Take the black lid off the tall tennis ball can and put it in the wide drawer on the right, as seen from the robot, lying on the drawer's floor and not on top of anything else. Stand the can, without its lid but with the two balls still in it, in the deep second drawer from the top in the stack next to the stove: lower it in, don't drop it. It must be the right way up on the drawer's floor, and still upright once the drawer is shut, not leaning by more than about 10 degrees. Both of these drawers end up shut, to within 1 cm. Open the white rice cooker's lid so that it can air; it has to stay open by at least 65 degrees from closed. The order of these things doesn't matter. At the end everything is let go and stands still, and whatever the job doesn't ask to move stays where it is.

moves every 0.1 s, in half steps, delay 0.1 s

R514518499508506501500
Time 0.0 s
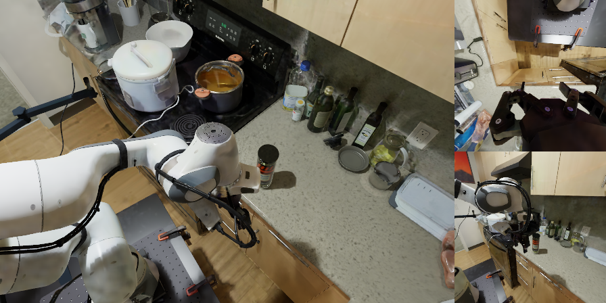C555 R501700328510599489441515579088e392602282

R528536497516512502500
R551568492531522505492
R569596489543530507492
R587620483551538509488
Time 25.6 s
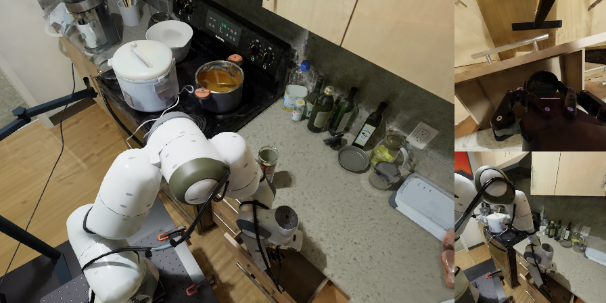C555 R535785330494600503454495588079e478624332

R524606497497498488490
R522580498499500490490
R522560498501500494490
R520546498504500496490
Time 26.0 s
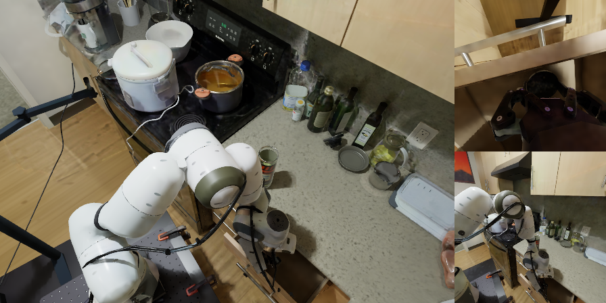C555 R536801330498600498453500588079e486637336

R518530500504500496490
R514518499506500495490
R510508499504500496514e516508478
R508504499504500496508
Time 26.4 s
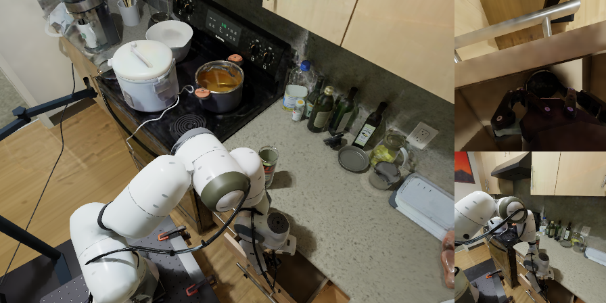C555 R537806330498600498453501588079e488641336

R508502497504500496508
R506502497
R506502497
R506502495
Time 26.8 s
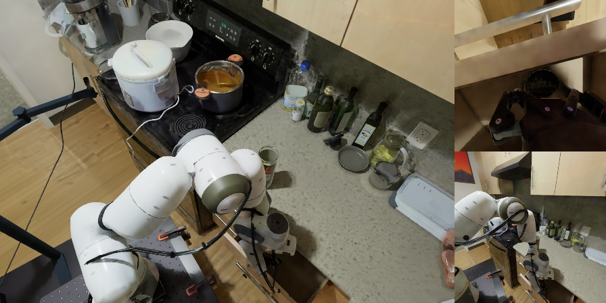C555 R537806330499600499453501588087e489642335

R506502495
R506502495
R506502497
R504502498
R504502496
R504502496
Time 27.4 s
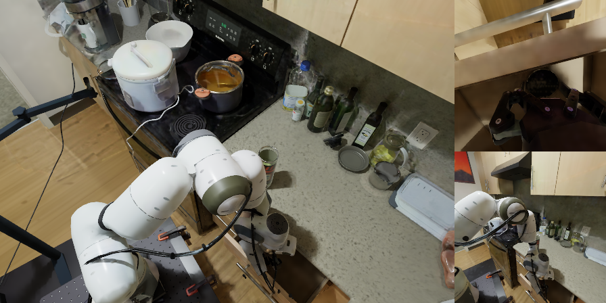C555 R538806330500600499454500589087e489642334

R502502496
R502502498
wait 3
R502500496
R502500496
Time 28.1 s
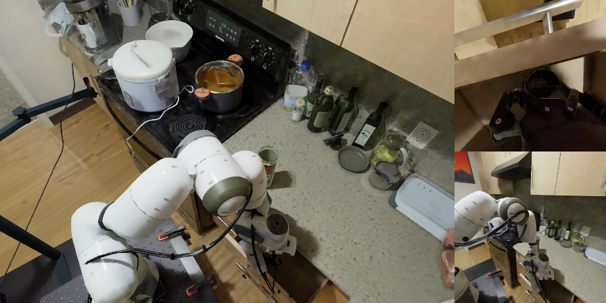C555 R538806330500600500453500588087e490642334

hold
hold
hold
hold
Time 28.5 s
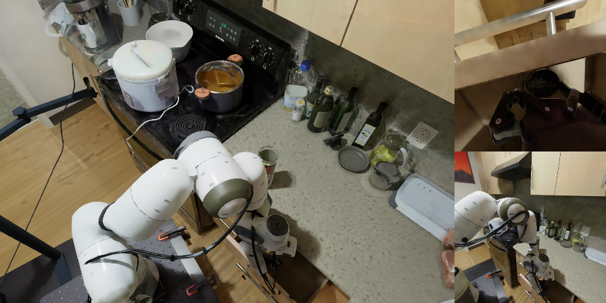C555 R538806329500600500453500588087e490641333

hold
R496482500
R494466503
R494440503502502502500
R494414503
R490376501505502506500
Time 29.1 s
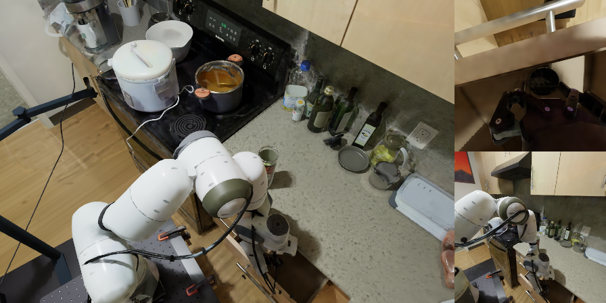C555 R540803329502600500453501588087e488638332

R484346504509504509500
R472324497511506513500
R457312489513510513500
R419348454520512516486
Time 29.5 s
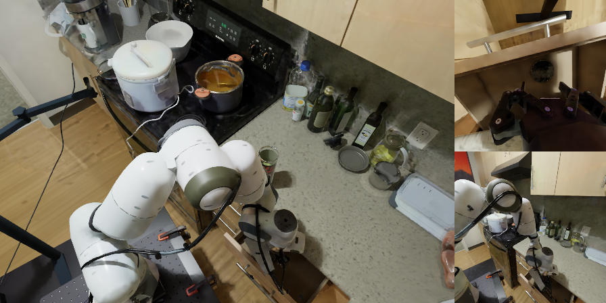C555 R542783328500600503453497588087e480625329

R385388426524514520486
R361434400526514521477
R355462387528514521487
R363488390530514519475
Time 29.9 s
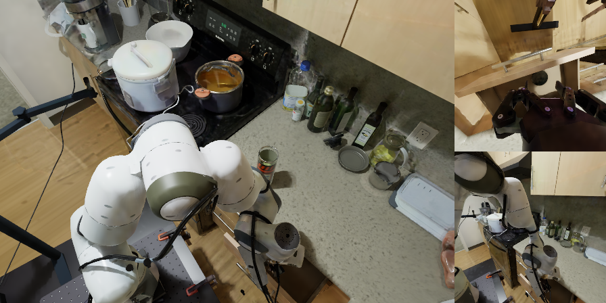C555 R527772313492599513459485590064e472612318

R372504399532512517484e492478406
R409548437528510513477e537518432
R443586472523508510485
R476606501519506508487
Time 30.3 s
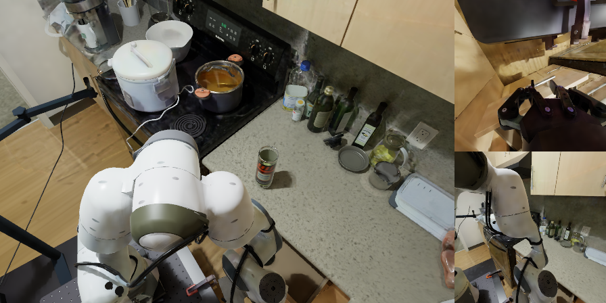C555 R512776298487596524465473590042e474612307

R494620515513504507494
R508608517509504505492
R513590513506504503500
R528558519
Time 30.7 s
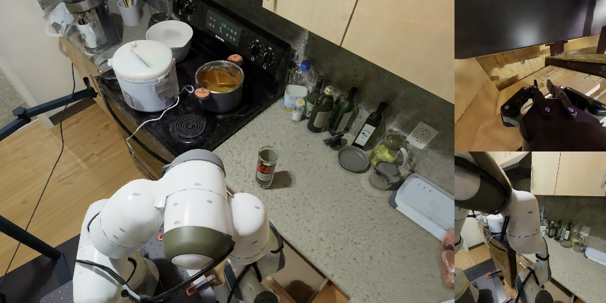C555 R508790299483594530467466588030e484621303

R541530528
R552512537
R555502544
R556498554507502489500
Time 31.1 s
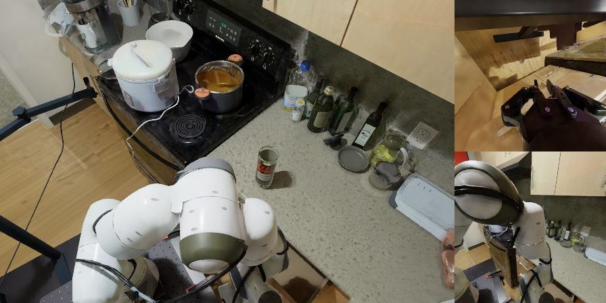C555 R512796302483593532466464587029e489627303

R557500564512498481500
R571500581521494468500
R589498599530490457500
R603496612535488450500
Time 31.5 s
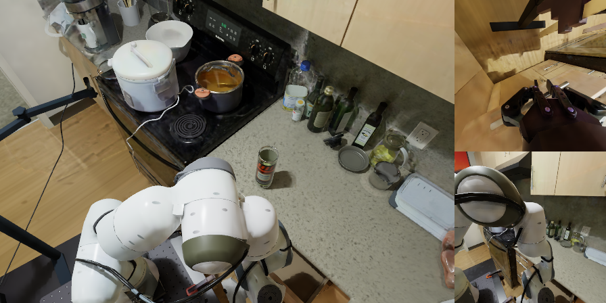C555 R518796310492593536460464584029e490628302

R611494615537486448500
R615494614536486446500
R613494619538486446500
R605492611537488452500
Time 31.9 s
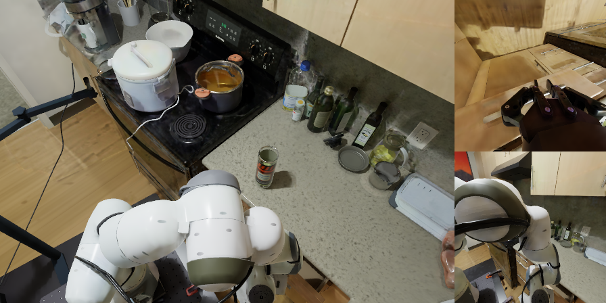C555 R530796323511587549445464575029e492632297

R598492604535488456500
R581490584527492467500
R570490571521496474500
R559490560514498484500
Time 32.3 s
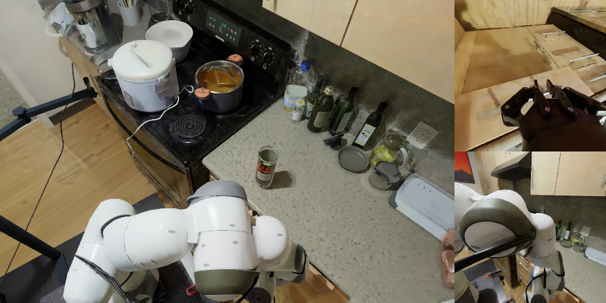C555 R541796334522576561433467566029e495637294

R552490555511500489500
R552490551509502493500
R552490551510502495500
R552488551508502495500
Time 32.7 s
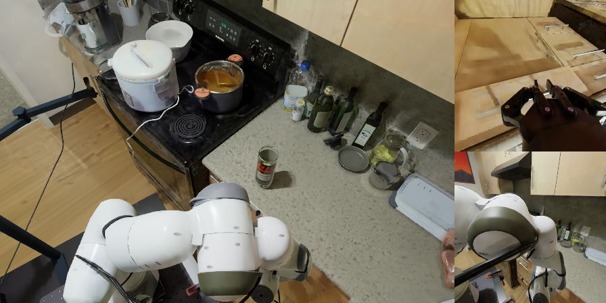C555 R545796339525574563431468565029e497639295

R552488553506502497500
R550488549506504497500
R545488547506504499500
R539488540504504502500
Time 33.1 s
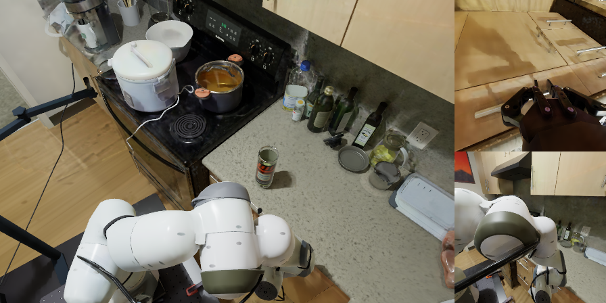C555 R549796342525572564430469564029e497641296

R532488535504506502500
R532486533506506501500
R532486533506504499500
R532486533506504499500
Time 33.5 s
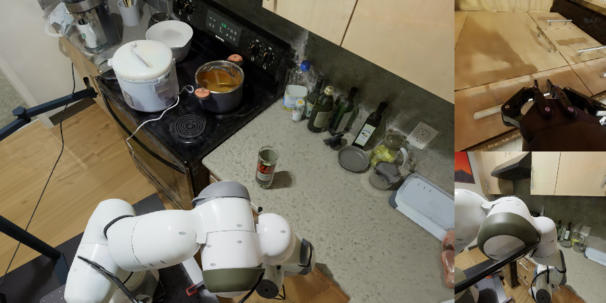C555 R550797343525573564430469564029e498641296

R532486533506504499500
R532484533506504499500
R532484533506504499500
R506488521506504499500
R481490512506504499500
R434498503506504499500
R389506494506502499500
R383510500514508517500
R400508509522516532500e498496500
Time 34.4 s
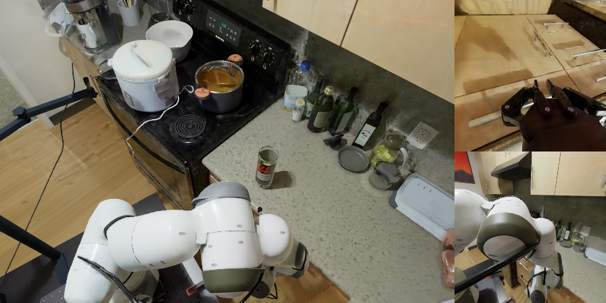C555 R538800343524573564431466564029e498642296

R428508526529522545505e504508502
R442512542532524553505
R446522558534524559506
R445528566535524561500
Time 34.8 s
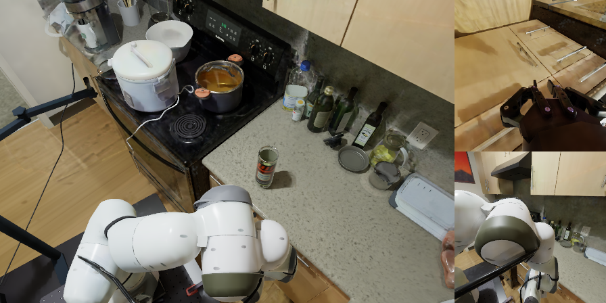C555 R529801346517569570446447565034e498643295

R447534570535524563500
R451538572535524565500
R453540571535526565505
R455540569535526565505
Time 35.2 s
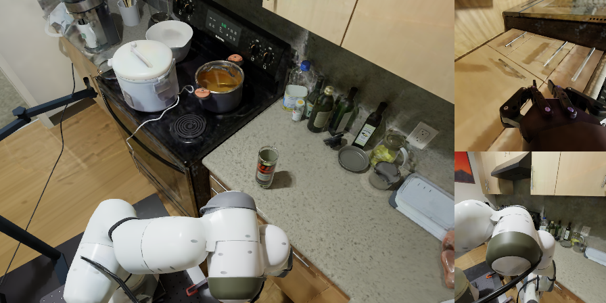C555 R520805356505561579471425559037e501651294

R455540569533526565506
R455540567533526565500
R457538567533526565500
R459536565535526565500
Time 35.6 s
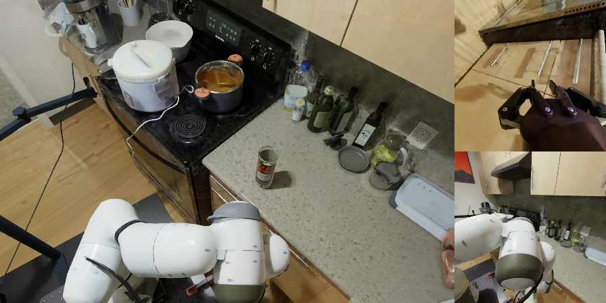C555 R512810365499549587503413549043e504662293

R456536581528520553500
R452538598523514542500
R457534603515510529500
R465532600510506521500
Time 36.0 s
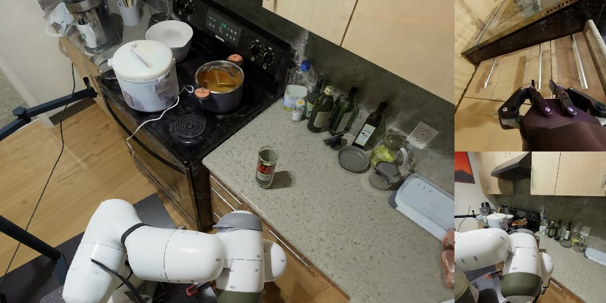C555 R505815377498536593526410536043e505674293

R479534585506504515500
R488536572499502512500
R494536557497502510500
R495534549495500509500
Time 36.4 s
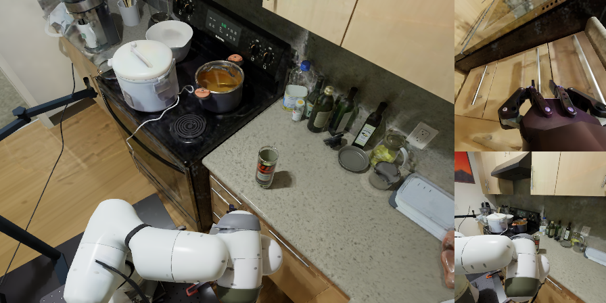C555 R502817390498531595531410530043e505682297

R495526531495500509495
R496518519495500509495
R497512508495500509483e500494540
R496508504495500509488e500488538
